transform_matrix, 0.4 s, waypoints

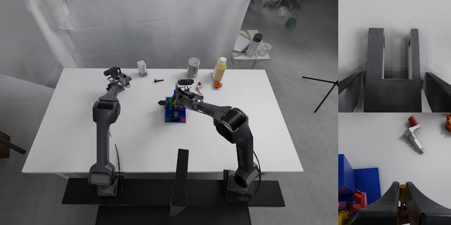R 436 -102 103, 60 -28 -75, -20 -96 21, 8. L 581 336 20, 45 32 -83, 57 -82 0, 67. Camera -173 38 927, 52 -2 -85, -1 -100 2
right matrix: 0.779 -0.197 0.595 0.436 -0.025 -0.958 -0.285 -0.102 0.627 0.207 -0.751 0.103; gripper: 0.008
left matrix: 0.685 0.572 0.451 0.581 0.476 -0.820 0.318 0.336 0.552 -0.003 -0.834 0.020; gripper: 0.067

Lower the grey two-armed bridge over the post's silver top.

right matrix: 0.792 -0.189 0.581 0.423 -0.021 -0.959 -0.284 -0.102 0.610 0.213 -0.763 0.090; gripper: 0.000
left matrix: 0.684 0.573 0.452 0.581 0.476 -0.820 0.318 0.336 0.552 -0.003 -0.834 0.020
